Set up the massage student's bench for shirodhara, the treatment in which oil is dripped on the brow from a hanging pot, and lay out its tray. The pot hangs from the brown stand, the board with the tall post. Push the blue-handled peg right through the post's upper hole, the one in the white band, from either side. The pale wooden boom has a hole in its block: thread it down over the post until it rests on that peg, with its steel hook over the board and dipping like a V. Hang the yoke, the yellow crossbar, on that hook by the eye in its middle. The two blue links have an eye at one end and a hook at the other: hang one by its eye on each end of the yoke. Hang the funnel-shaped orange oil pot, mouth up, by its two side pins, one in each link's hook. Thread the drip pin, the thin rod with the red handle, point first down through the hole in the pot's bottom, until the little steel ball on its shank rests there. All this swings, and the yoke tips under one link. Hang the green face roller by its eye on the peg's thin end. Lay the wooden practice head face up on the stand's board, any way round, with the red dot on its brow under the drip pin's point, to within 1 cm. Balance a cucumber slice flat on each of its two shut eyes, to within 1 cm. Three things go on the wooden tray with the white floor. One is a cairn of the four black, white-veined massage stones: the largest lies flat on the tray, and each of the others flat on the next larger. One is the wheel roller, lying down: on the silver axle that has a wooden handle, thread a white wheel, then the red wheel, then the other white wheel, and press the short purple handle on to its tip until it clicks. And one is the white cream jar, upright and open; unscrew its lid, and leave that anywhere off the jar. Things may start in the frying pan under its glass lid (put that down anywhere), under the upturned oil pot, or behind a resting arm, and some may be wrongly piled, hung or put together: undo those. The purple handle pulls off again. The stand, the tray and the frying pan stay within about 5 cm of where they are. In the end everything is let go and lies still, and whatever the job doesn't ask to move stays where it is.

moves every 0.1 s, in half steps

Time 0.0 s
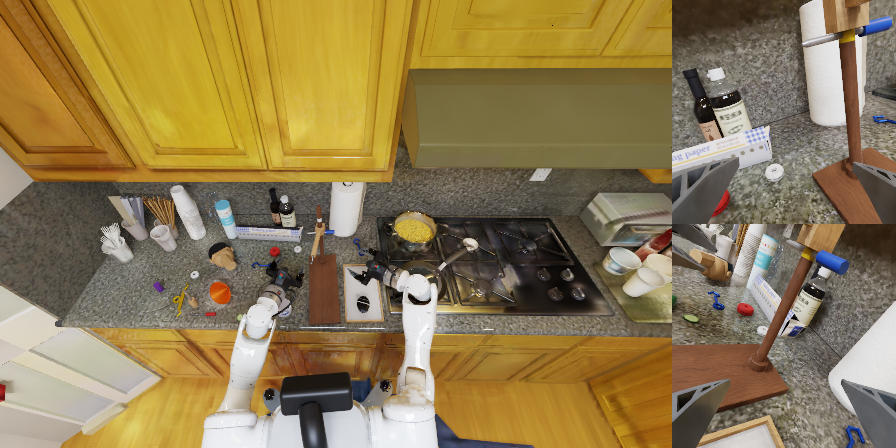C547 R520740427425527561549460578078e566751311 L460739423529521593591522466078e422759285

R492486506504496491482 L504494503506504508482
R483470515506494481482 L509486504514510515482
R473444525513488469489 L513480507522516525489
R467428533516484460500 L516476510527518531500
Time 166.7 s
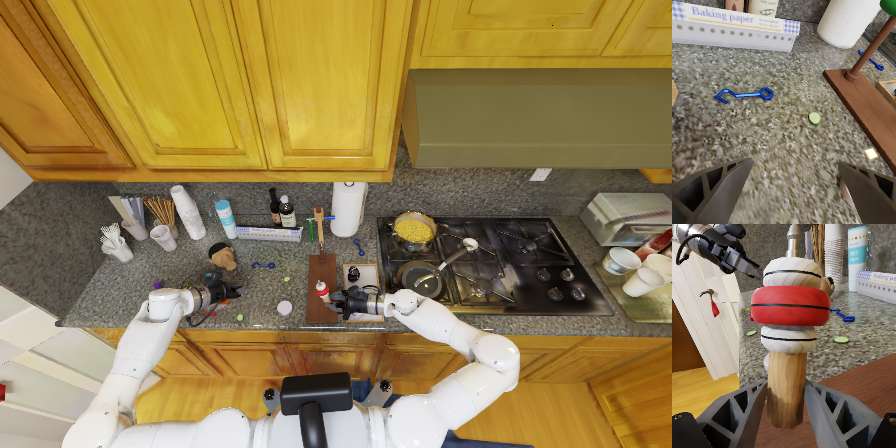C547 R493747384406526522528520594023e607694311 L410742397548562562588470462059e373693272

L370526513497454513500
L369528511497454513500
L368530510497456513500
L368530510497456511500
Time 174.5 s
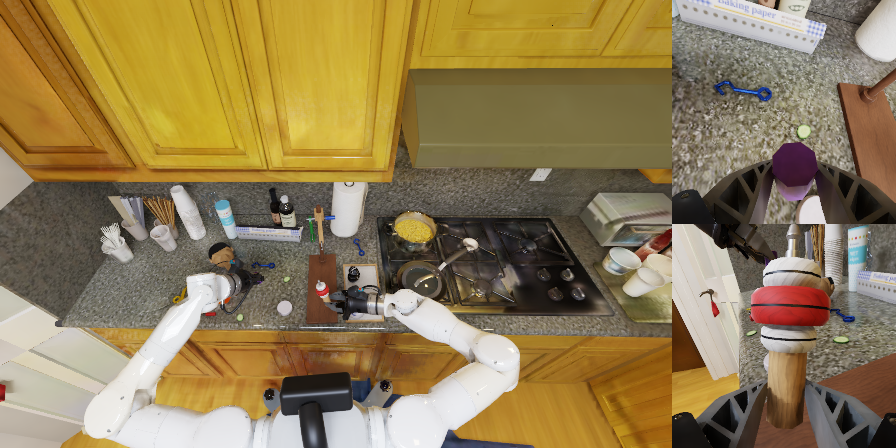C547 R493747384406526522528520594023e607694311 L433733399530574560595470490025e376696288

L635464487500528491490
L634460489502526490490
L633462488502526490490
L629464488502526490490
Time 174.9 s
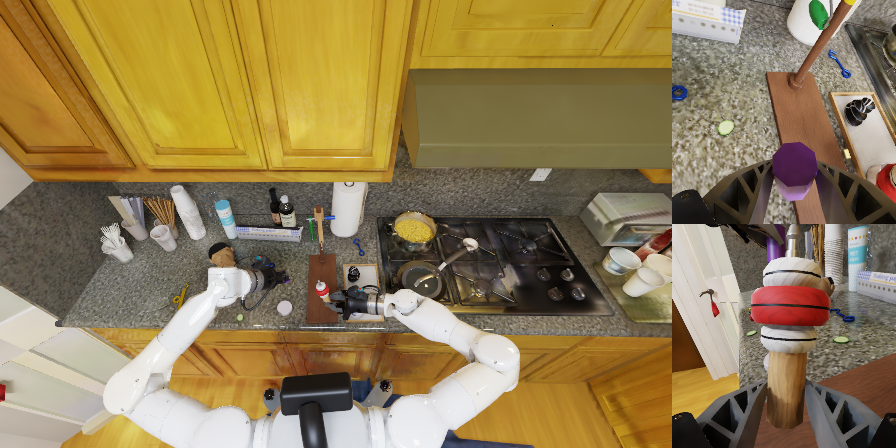C547 R493747384406526522528520594023e607694311 L460726396546572552589463473025e380697300

L616468490500524491490
L604472492500520491490
L582478494500516496490
L569482494500514496490
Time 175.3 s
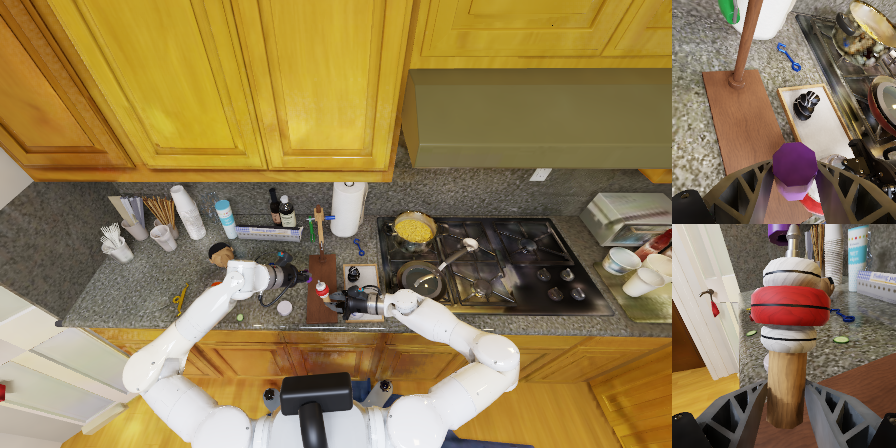C547 R493747384406526522528520594023e607694311 L478722394556569546583458462025e385698309

L546486499501508497490
L531490500501506497490
L515494499e503486505
L505496502e500486500
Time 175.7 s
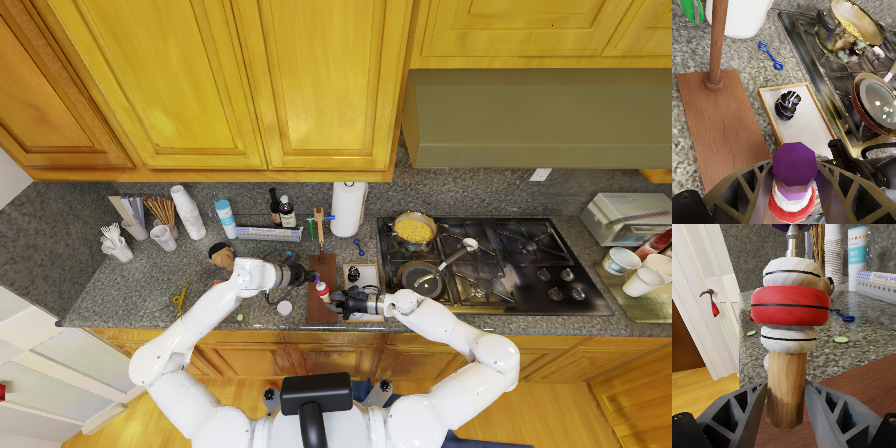C547 R493747384406526522528520594023e607694311 L486720393560568542580457458025e387697313

L497498504
L497498504
L499496503
L499496503
L499498503
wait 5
L504502503
L506508504499500503490
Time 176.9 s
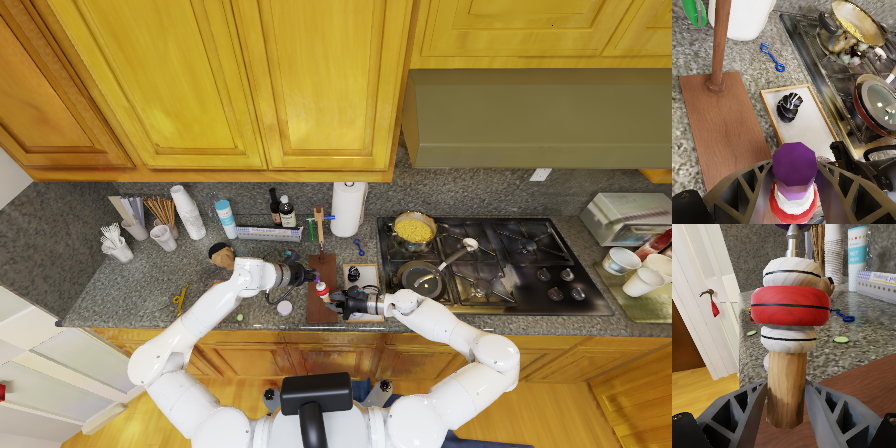C547 R493747384406526522528520594023e607694311 L486720394559568543580457458025e387696313

L507508501
L505508497
L504508495
L506512495e496490497
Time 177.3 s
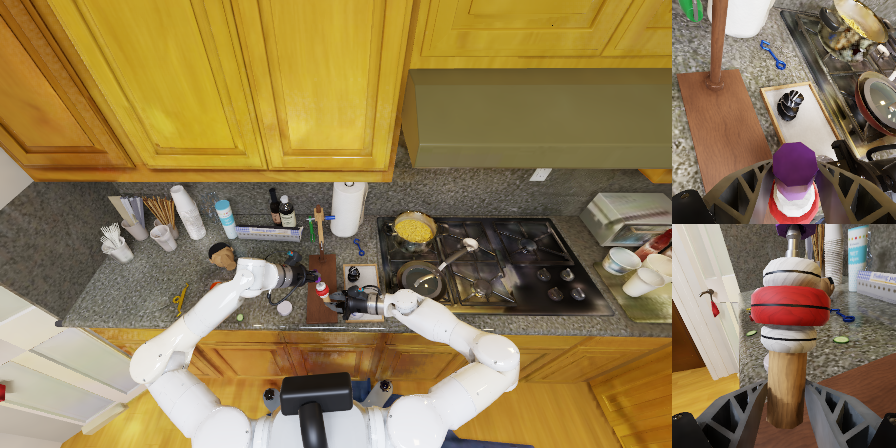C547 R493747384406527522528520594023e607694311 L487722394559569543580458458025e388696313

L506514495e495490496
L502514495
L504514494
L504514494
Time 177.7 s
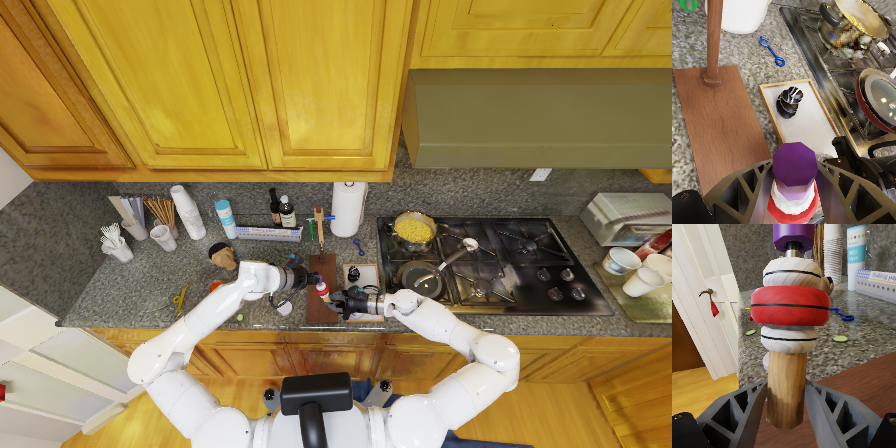C547 R493747385406527523528520594023e607694311 L488724393558569543580458458025e387695313

L504514494
L504516494
L505516493
L500500500
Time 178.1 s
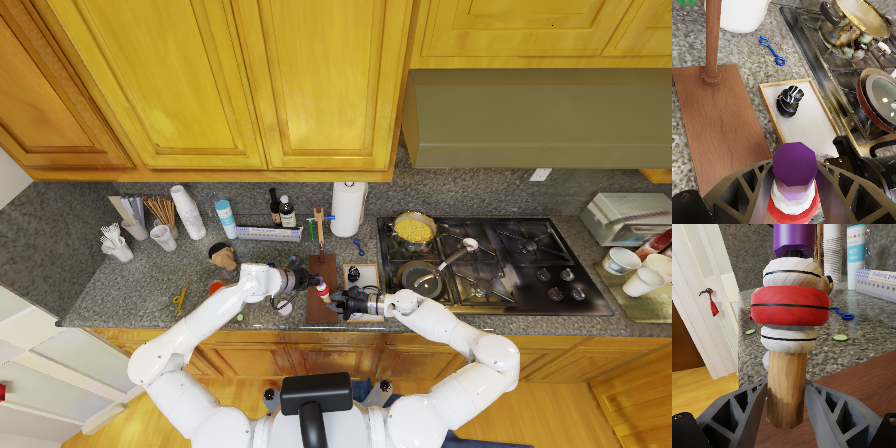C547 R493748385406527522528521594023e607694311 L488725393558569543580458458025e387696312

L500500500500500500490
hold
hold
L501506497
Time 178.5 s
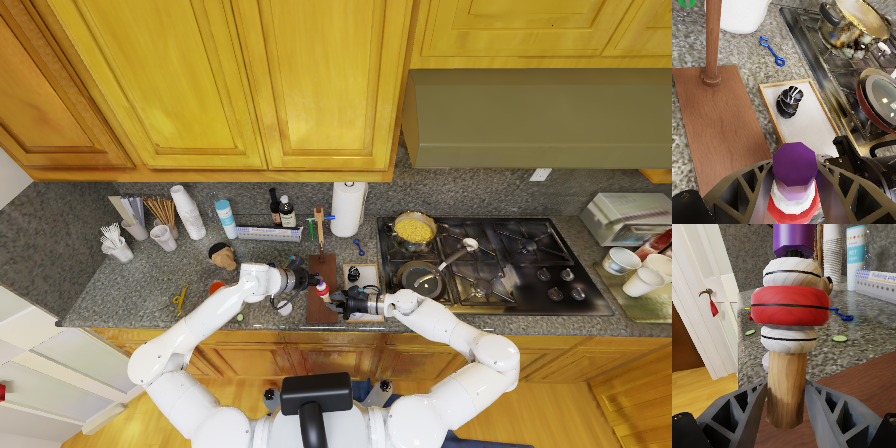C547 R493747385406527523529520594023e607694311 L488725393558568544581458458025e387696313

L502510495497502499490
L502512495
L503514492
L503512492
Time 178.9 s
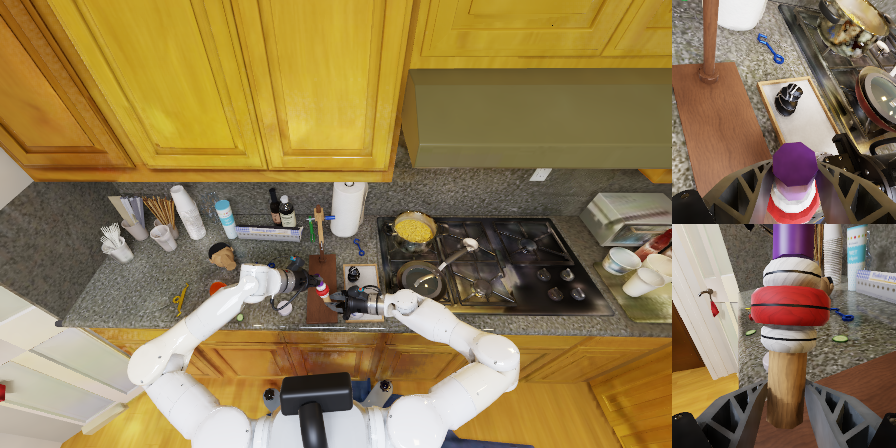C547 R493747385406527523528520594023e607694311 L489726392559568543580457458025e387697312

L500508496
L501506497
L501506497
L501506497
L501506497
L501506497
L501506497
L499504498
L499502498
L497500499
L498498501
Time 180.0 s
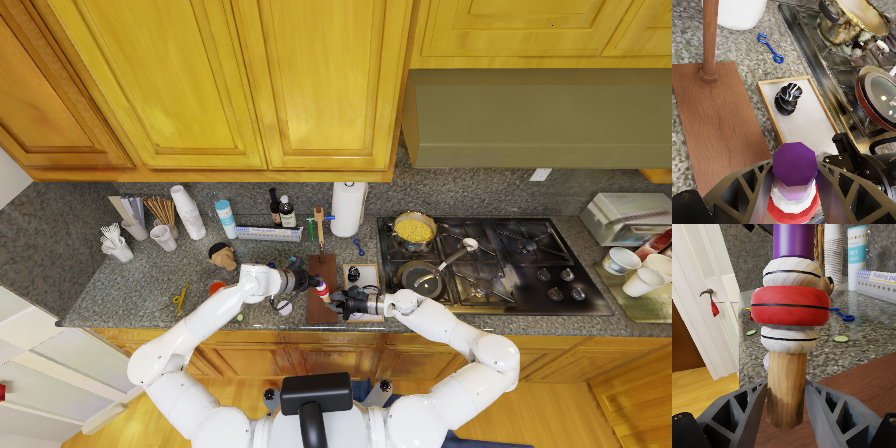C547 R493747384406527522528520594023e607694311 L488726392559568543580457458025e387696312

L498496501
L496496502
R503504501 L496496502e500484500
R503504501 L497494504e500482500
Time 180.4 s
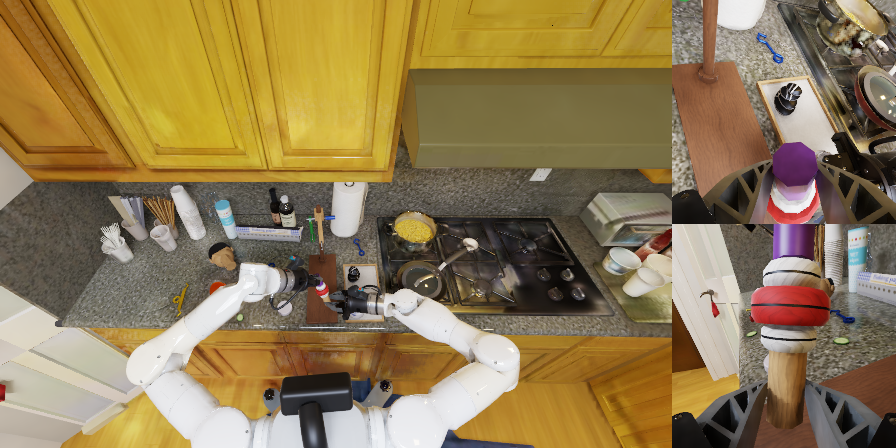C547 R492747385406526522528520594023e607694311 L488725392559569542580457457025e387695312

R503504501 L497496504
R503506501 L497498504
R503508501
R502506499
R502506499
R502506499
R502506499
R502506499
R502506499
R502506499
R502504499
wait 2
L500500500498500501516
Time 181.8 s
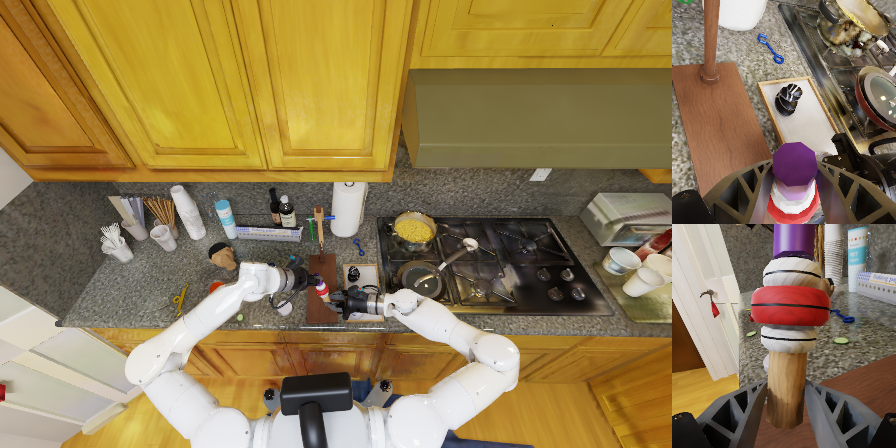C547 R492747385406526522528520594023e606694311 L488725392559569542580457458025e387694312

L500500500498500501516
L500500500500502500513
R501496502 L506502495
R501496502 L504502495
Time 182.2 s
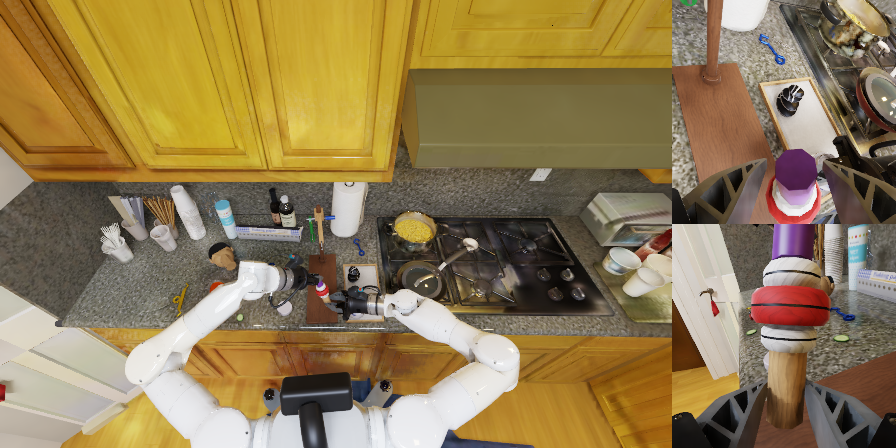C547 R493748384406527522528520594023e607694311 L487725393559569542580457458038e387694312

L504502495
L504502495
L504502495
L504500495
L504500495
L504500495
L504500495
L503500496
L503500496
L504500495
L504500495
L503500496
L503500496
L503500496
L504500495
L504500495
L503500496
L503500496
L503500496
L503500496
L503500496
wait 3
L500500500500500500461
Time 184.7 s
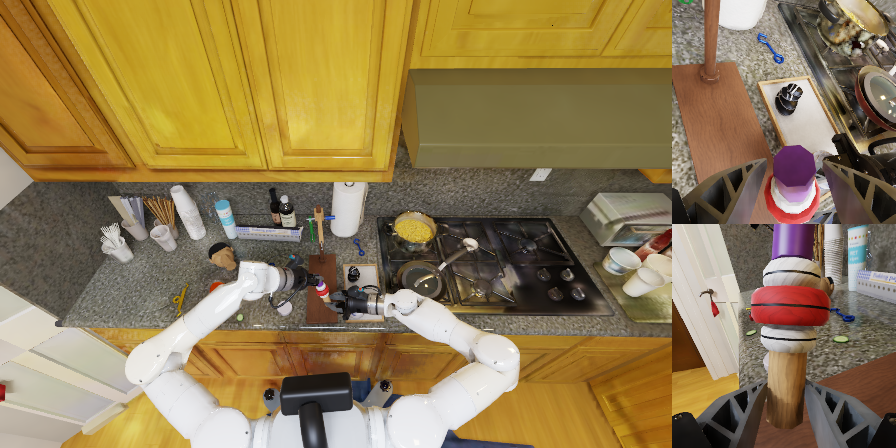C547 R493747384406527522528520594023e607694311 L488725393559569542580457458032e387694312

L500500500500500500461
L500500500500500500475
L500500500500500500476
L500500500500500500476
L500500500500500500476
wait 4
L502504499
L502506499
L503508496
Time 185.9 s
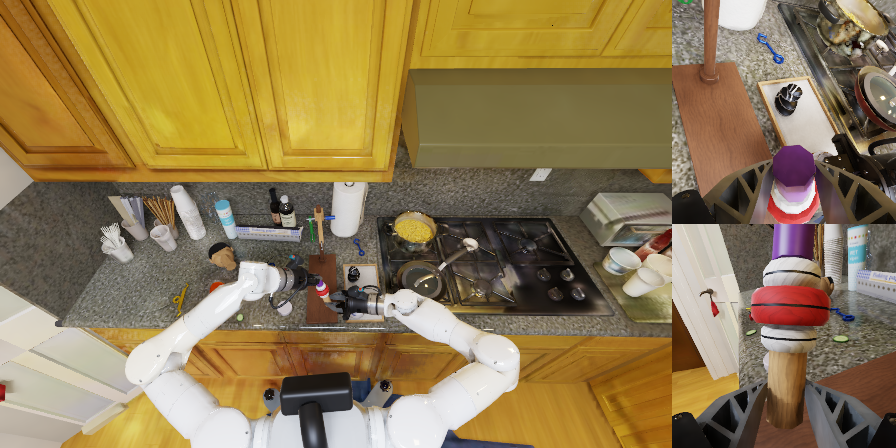C547 R493747384406527522528520594023e607694311 L488725393559569542580457458024e387694312

L503508496
L503510496
L504512495
L504512495
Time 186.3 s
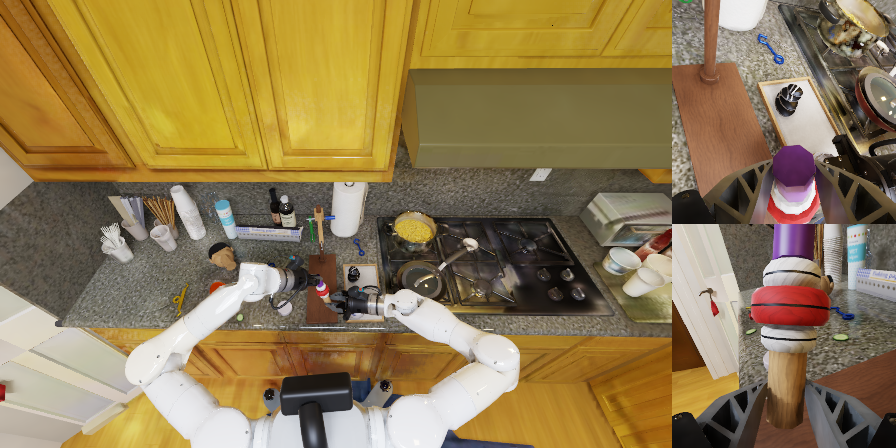C547 R493748384406527522528521594023e607694311 L488725393559568542580457458024e387694312

L505514493e499490498
R498496501 L504512494e499490498
R497496499 L504512494
R497496499 L504512494
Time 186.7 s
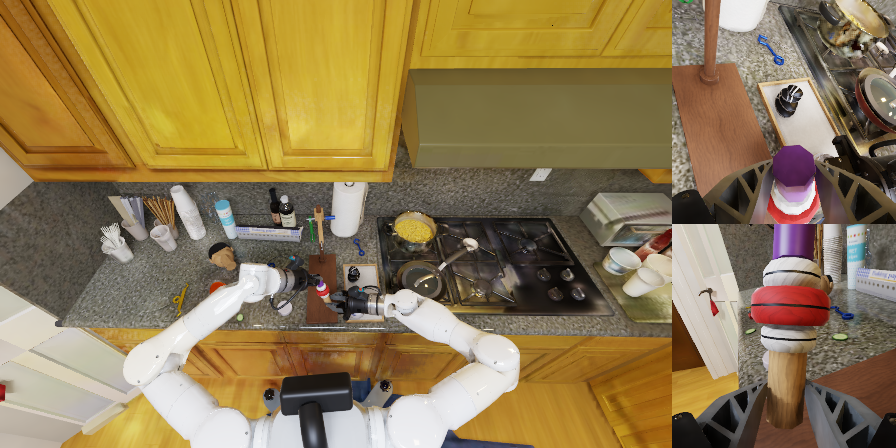C547 R493748385406527523528521594023e607694311 L488725393559568543580457458024e386693311

R497496499 L504512494
R497496499 L504512494
R498496501 L504512494
R498496501 L504512494
R498496501 L504512494
R498496501 L502508495
R498496501 L500506496
L501502497
L499500498
L499500498
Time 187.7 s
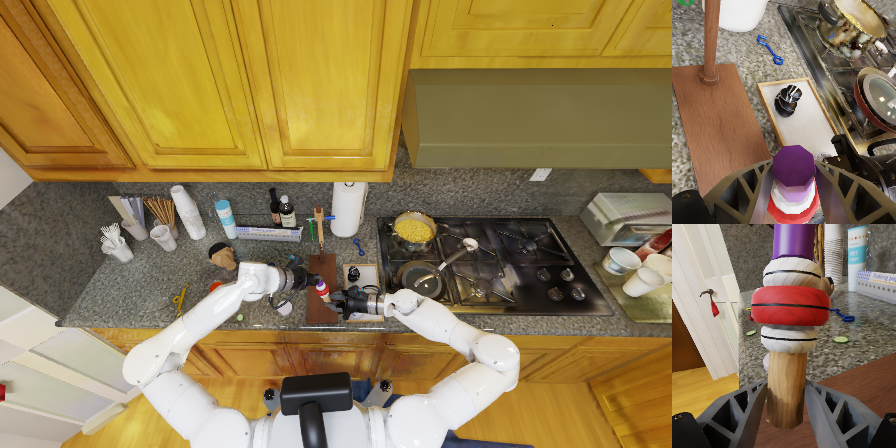C547 R493747385406526522528520594023e607694311 L488725393560568542580457458024e386693312

L500500500
R502504499 L498498501
R502506499 L498498501
R502506499 L497496504e500482500
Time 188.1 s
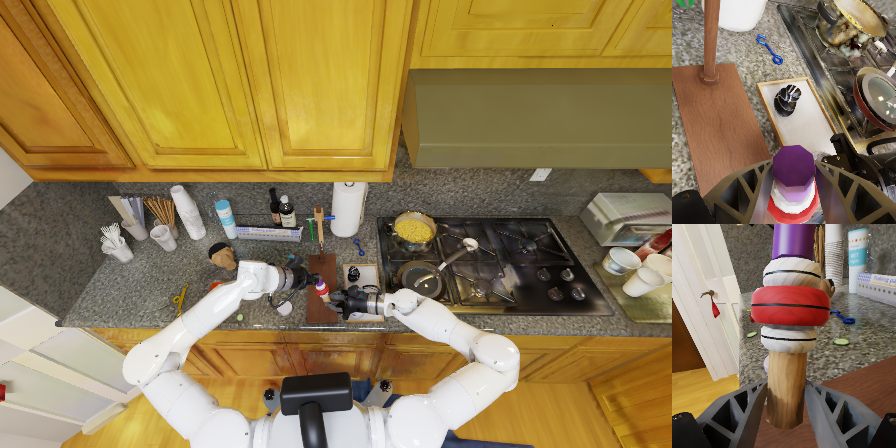C547 R492746385406526522528520594023e606694311 L488724393560569541579457457024e386692312

R502508499 L497494504e500480500
R502508499 L497496504
R504510498 L497500504
R504510498 L497500504
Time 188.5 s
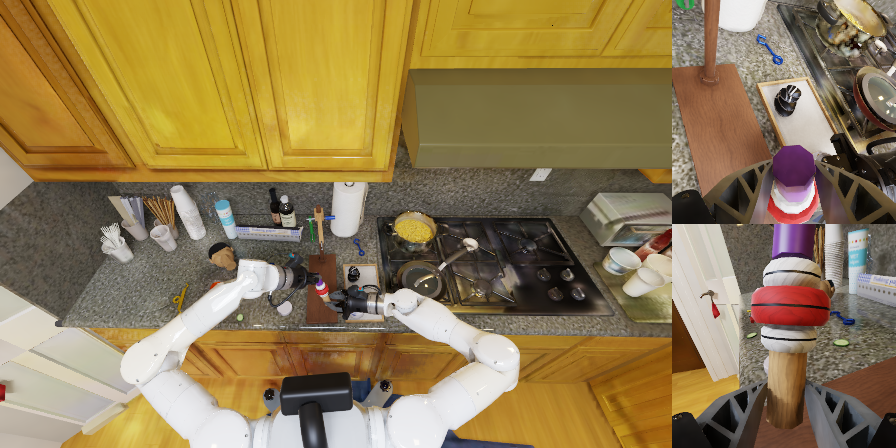C547 R492746385406526522528520594023e607694311 L487723393559569541580457457024e386690312

R504508498
R504508498
R504508498
R502506499
R502506499
R502504499
R502504499
R502504499
R502504499
R502504499
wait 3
L502504499
L504508498
L503508496500500500516
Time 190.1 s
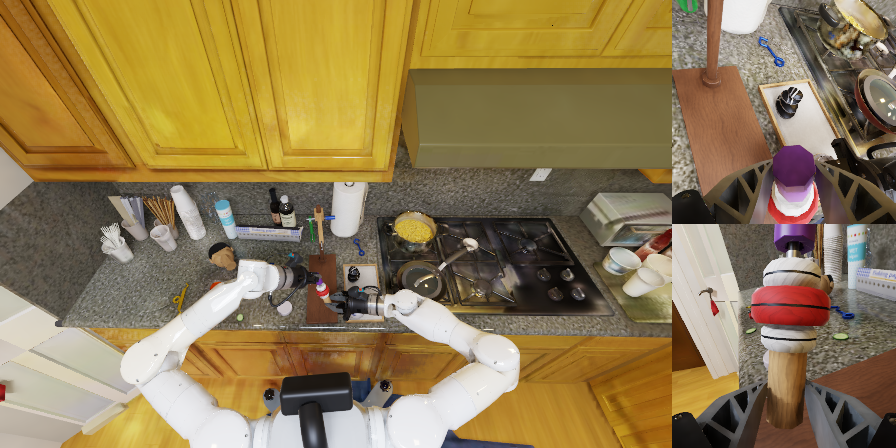C547 R493748384406527522528521594023e607694311 L487723393559569542580457458025e386690312

R496492502 L504508494498500501516
R496492502 L504506494498500501514
R496492502 L504506491
R498494501 L506506490
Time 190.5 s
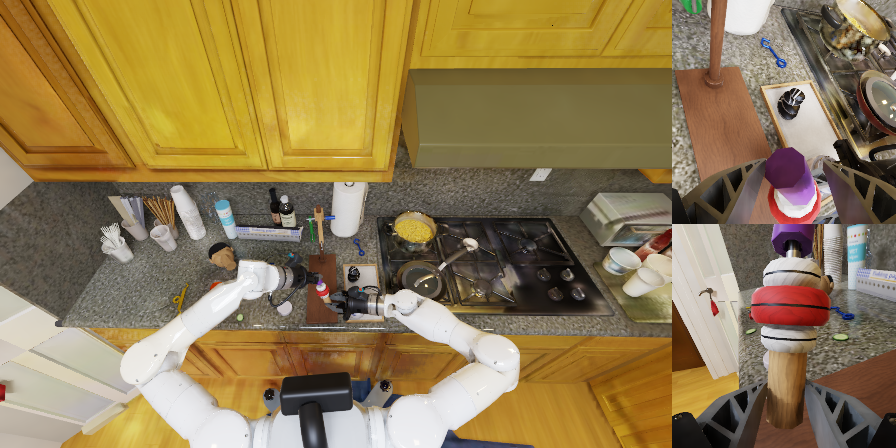C547 R493748384406527522528520594023e607694311 L487723394559569543580457459039e386690311

R498494501 L506508490
R498494501 L505508493
R498494501 L505508493
R498494501 L505508493
R498496501 L504508491
L504506491
L504506494
L504506494
L504506494
L504504494
L504504494
L504506494
L504506494
L504504494
L504504494
L504506494
L504506494
L504504494
L504504494
L504506494
L504506494
L504504494
L503504496
L503504496
L504504494
L504506494
L504506494
R507502501491506496490 L492490484
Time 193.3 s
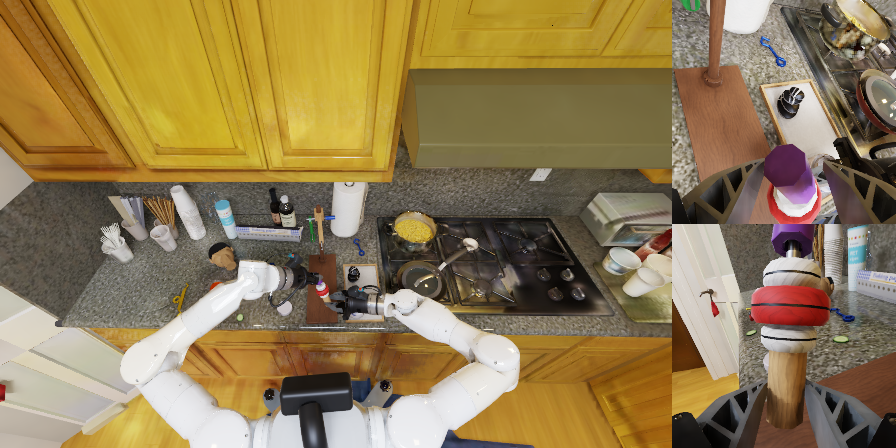C547 R493747384406527522528520594023e607694311 L487724393559569543580457458039e386690311

R514502502482512491490 L478474475
R547498505471520488490 L464462474500502500520
R578496507465526484490 L461462473501500502520
R601492513462532483490 L437484478502496504512
